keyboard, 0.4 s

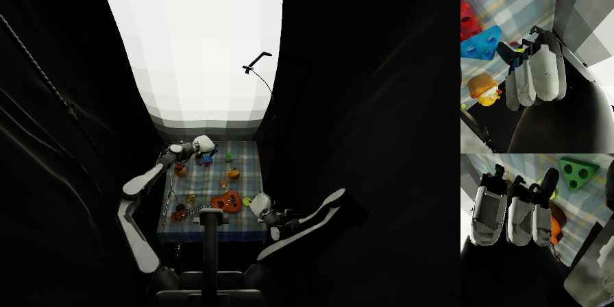R 190 1074 394, 1 100 0, 46 0 -89, 55, tips 40 115 72, 44 38 85, 26 79 3, 39 82 -12, 57 74 -22. L -102 1079 681, 27 93 -23, 68 -2 73, 43, tips 22 -107 82, 23 -42 88, 19 -76 14, 35 -76 4, 52 -75 -7. Camera 1122, 2 83 55, 100 -2 0

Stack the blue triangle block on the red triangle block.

R> z5 L> f11 w1 x19
